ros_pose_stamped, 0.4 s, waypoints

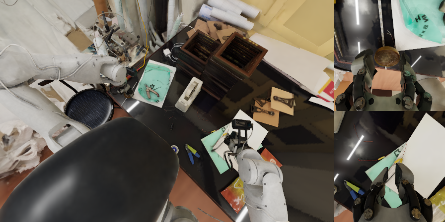R 422 -261 128, 51 29 -81, 50 -87 0, 14. L 309 342 38, 1 0 -100, 15 -99 0, 51. Camera 179 -47 786, 23 16 -96, 59 -81 1
right_pose: {position: {x: 0.4222, y: -0.2612, z: 0.1277}, orientation: {x: -0.919, y: -0.244, z: -0.299, w: 0.079}}
right_gripper: {position: 0.0142}
left_pose: {position: {x: 0.3093, y: 0.3423, z: 0.0376}, orientation: {x: 0.997, y: 0.074, z: 0.003, w: 0.001}}
left_gripper: {position: 0.0506}

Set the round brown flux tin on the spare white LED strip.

right_pose: {position: {x: 0.4221, y: -0.2611, z: 0.1277}, orientation: {x: -0.919, y: -0.244, z: -0.299, w: 0.079}}
right_gripper: {position: 0.0159}
left_pose: {position: {x: 0.3126, y: 0.3535, z: 0.0187}, orientation: {x: 0.997, y: 0.080, z: 0.000, w: 0.001}}
left_gripper: {position: 0.0099}
